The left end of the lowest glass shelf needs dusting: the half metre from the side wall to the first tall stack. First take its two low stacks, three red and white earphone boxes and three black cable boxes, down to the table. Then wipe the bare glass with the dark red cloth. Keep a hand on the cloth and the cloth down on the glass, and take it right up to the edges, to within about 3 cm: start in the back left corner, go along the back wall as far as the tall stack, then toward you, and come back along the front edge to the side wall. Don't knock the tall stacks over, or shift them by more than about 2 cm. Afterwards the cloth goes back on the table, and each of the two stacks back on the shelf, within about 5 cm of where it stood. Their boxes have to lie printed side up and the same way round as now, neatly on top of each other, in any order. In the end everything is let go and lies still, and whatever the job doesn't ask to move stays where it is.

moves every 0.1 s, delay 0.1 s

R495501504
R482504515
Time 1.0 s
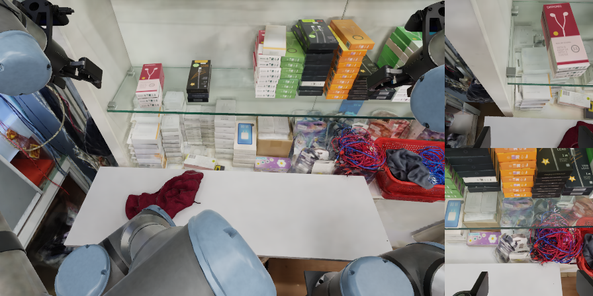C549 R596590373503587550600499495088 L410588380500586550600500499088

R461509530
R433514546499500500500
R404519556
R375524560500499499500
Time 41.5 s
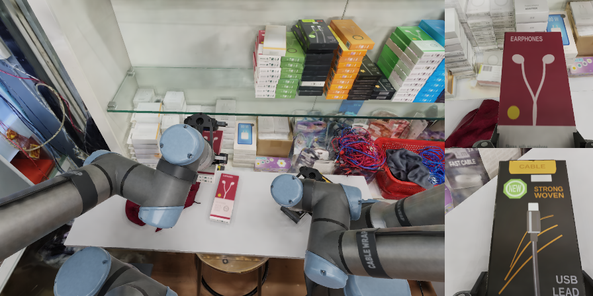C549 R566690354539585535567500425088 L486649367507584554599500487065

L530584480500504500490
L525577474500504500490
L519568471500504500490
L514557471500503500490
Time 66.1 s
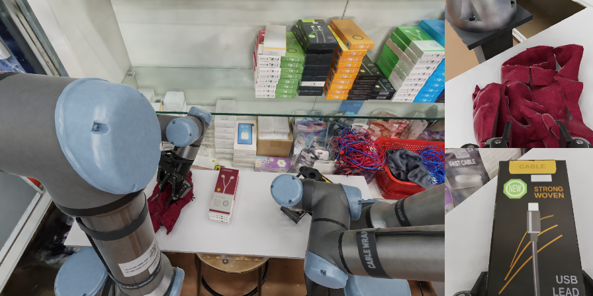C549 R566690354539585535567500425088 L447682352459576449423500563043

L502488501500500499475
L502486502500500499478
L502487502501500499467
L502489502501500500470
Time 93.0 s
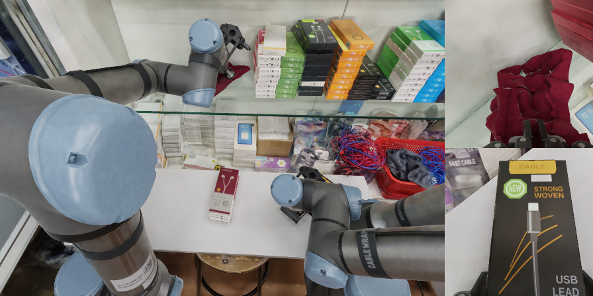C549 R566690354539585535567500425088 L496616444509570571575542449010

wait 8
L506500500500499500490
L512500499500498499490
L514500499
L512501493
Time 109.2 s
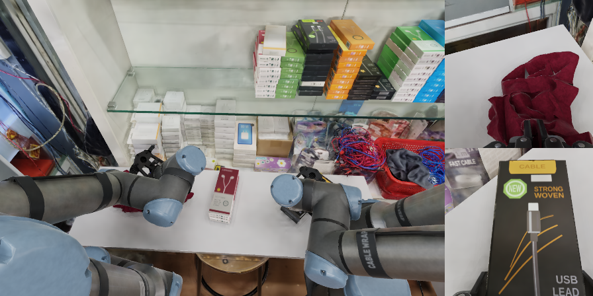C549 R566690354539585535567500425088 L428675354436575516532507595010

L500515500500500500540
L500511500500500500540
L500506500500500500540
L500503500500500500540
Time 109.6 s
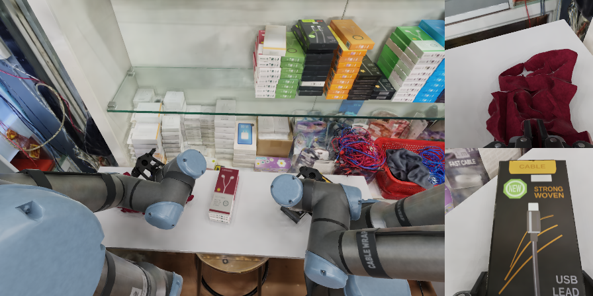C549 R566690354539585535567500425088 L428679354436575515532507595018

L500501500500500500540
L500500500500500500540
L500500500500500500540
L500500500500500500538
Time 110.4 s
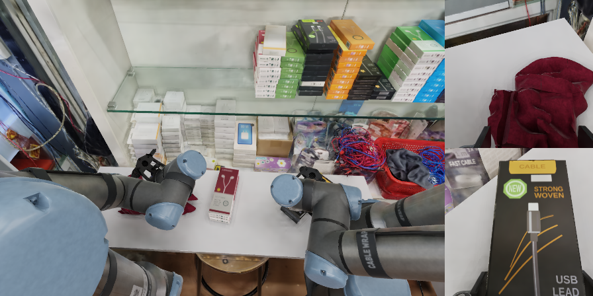C549 R566690354539585535567500425088 L428679354436575515532507595088

hold
hold
hold
hold
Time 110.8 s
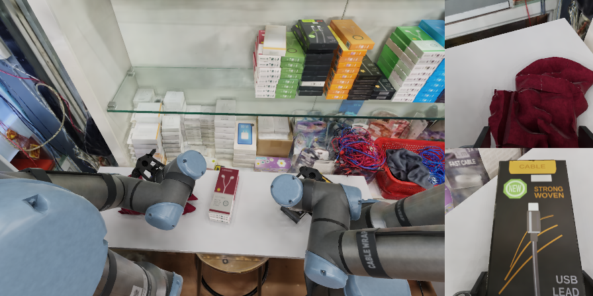C549 R566690354539585535567500425088 L428679354436575515532508595088

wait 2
L501487500
L502474500
L509468498501506499500
L516466496501512498500
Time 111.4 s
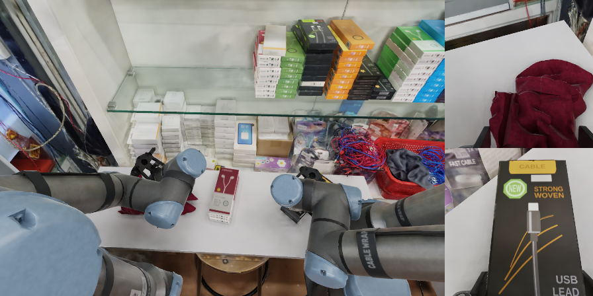C549 R566690354539585535567500425088 L428675354436575516532507595088

L526467493500519498500
L534469491500525497500
L540470489500529497500
L543470488500532496500
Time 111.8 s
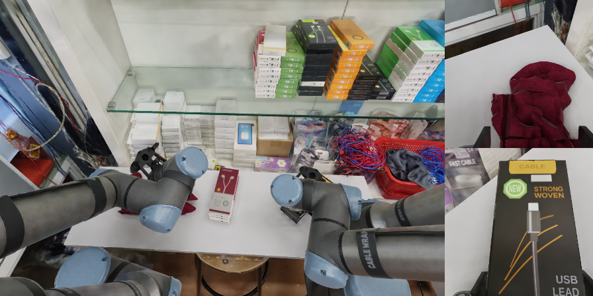C549 R566690354539585535567500425088 L435667353441577526547506588088

L545471487500533496500
L545471486500534496500
L546471486500534496500
L546472486500534496500
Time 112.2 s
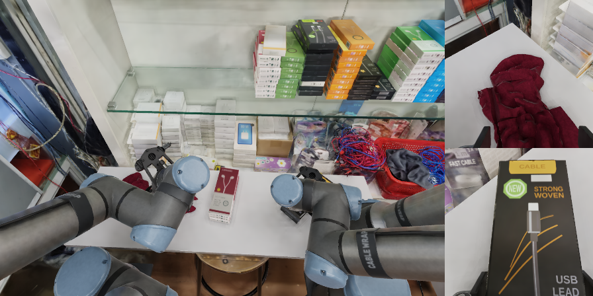C549 R566690354539585535567500425088 L445660351453578541569504572088

L547471486500534496500
L548471485500534497500
L551468485499534497500
L553466485498534498500
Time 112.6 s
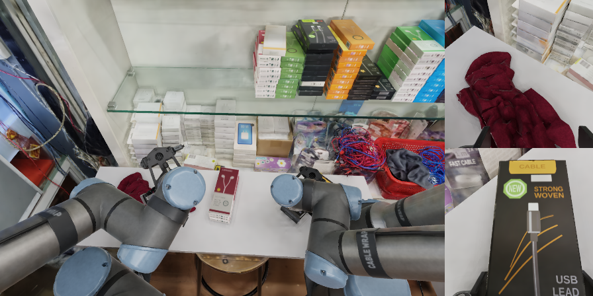C549 R566690354539585535567500425088 L455654348467580551585502553088

L556464483498534498500
L559462482497534499500
L561461482497534499500
L562460481496534499500
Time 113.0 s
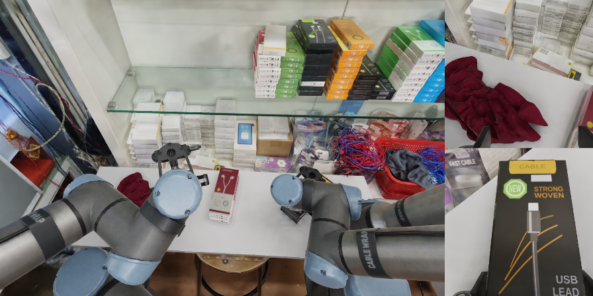C549 R566690354539585535567500425088 L470644344486581557597501523088

L562460481496534499500
L562459481496533500500
L554464483497529500500
L547470485497525500500
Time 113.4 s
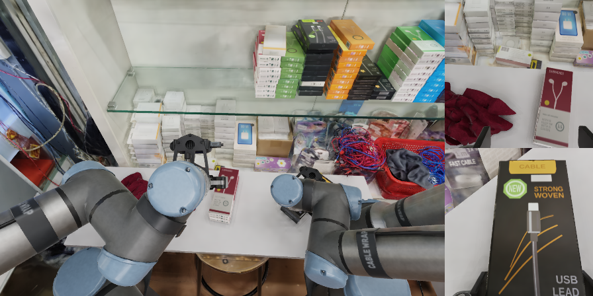C549 R566690354539585535567500425088 L485634340502583556600500495088

L533480489498517500500
L521488493499511500500
L511494496499506500500
L506497498500503500500
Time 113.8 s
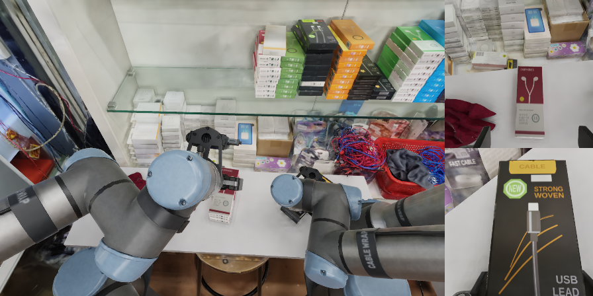C549 R566690354539585535567500425088 L493629337510584554598500482088

L503499499
hold
hold
hold
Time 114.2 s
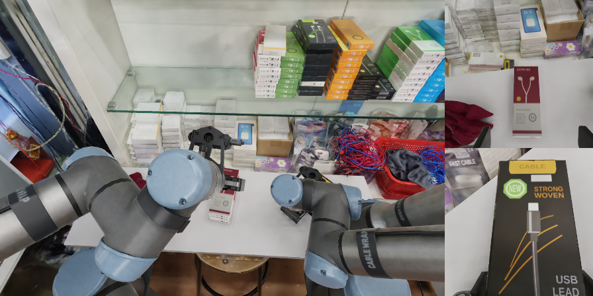C549 R566690354539585535567500425088 L493629337511584553598500481088

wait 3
L500503502
L503512506
L508526511
L511543517
L513558521
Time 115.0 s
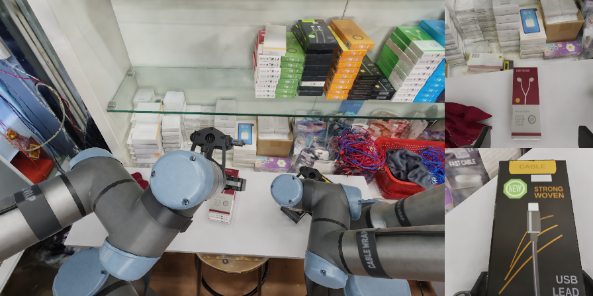C549 R566690354539585535567500425088 L495633339511584554598500481088

L513571522
L509579520
L505583516
L499582510
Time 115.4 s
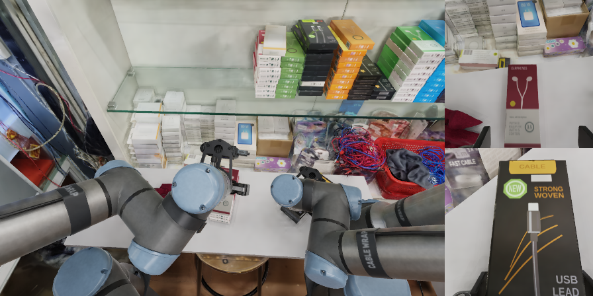C549 R566690354539585535567500425088 L498649344511584554598500481088

L494577505
L490568500
L489555497
L490540496
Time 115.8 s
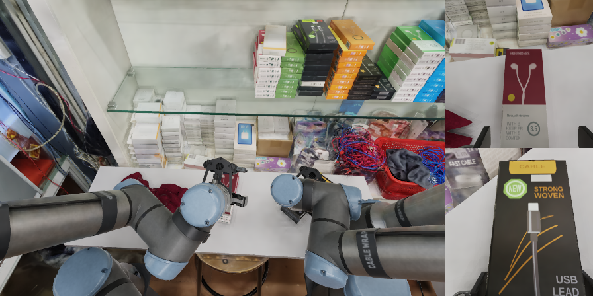C549 R566690354539585535567500425088 L497667346511584554598500481088

L493526496
L495515497
L497508498
L499504499
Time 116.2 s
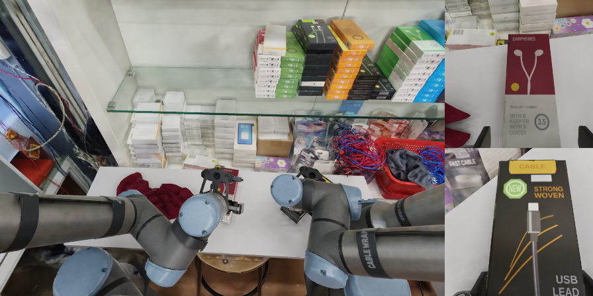C549 R566690354539585535567500425088 L495673345511584554598500481088

L499502499
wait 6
L501503505
L502507510
L503510515
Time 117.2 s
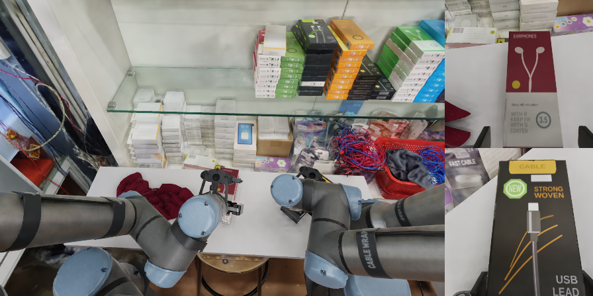C549 R566690354539585535567500425088 L495674345511584553598500481088

L503512518
L503511517
L503513516
L503514515
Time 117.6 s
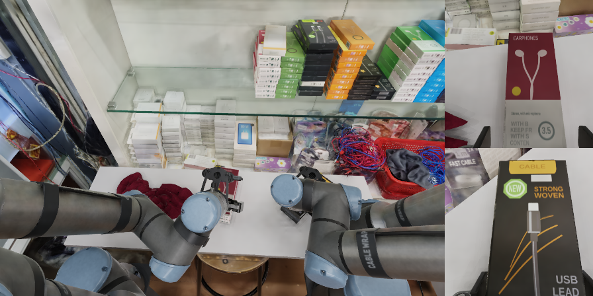C549 R566690354539585535567500425088 L496677349510584553598500481088

L503516515
L504518515
L504518514
L504519514
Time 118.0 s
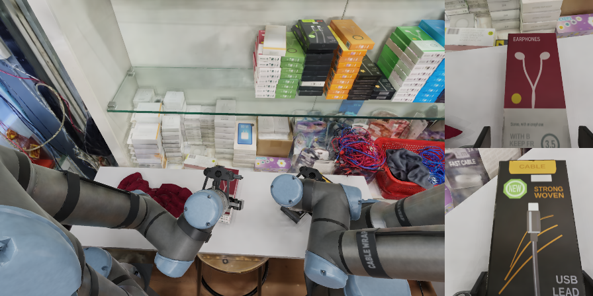C549 R566690354539585535567500425088 L496680352510584553598500481088

L504519514
L503519514
L503517513
L502512509500500500460
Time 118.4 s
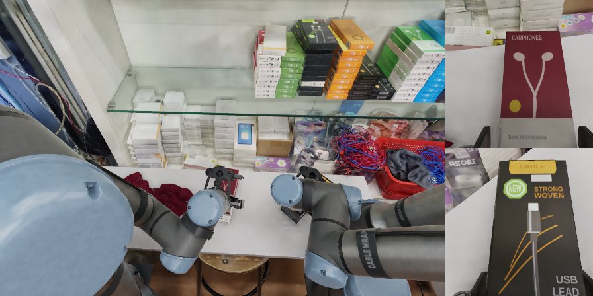C549 R566690354539585535567500425088 L497686355511584553598500481088

L502507506500500500460
L501504504500500500460
L501502502
L501501502500500500460
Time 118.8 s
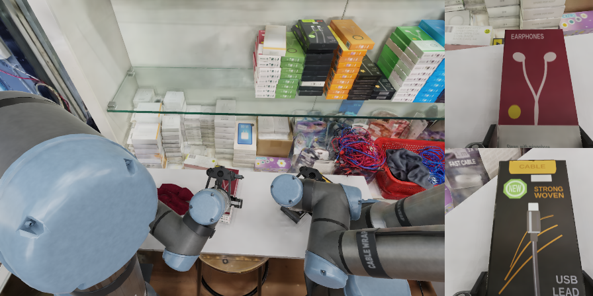C549 R566690354539585535567500425088 L497687357511584553598500481071

L500501501500500500460
L500500501500500500460
L500500501500500500460
hold
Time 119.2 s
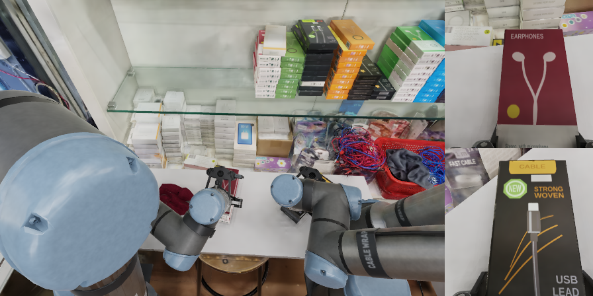C549 R566690354539585535567500425088 L497687357511584553598500480066

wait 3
L499487501
L498473501
L484456504500498500490
L470443508500496500490
L455435511500494500490
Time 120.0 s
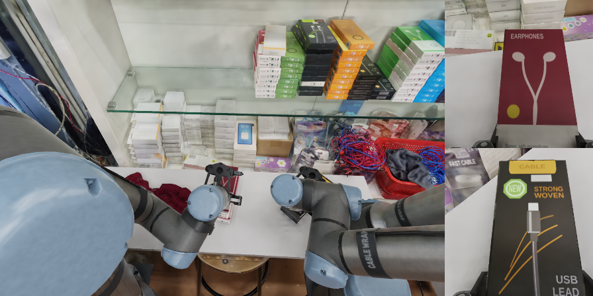C549 R566690354539585535567500425088 L495681357510584553598500481066

L445432513500493500490
L455447510500494500490
L451447510500493500490
L449446511501493500490
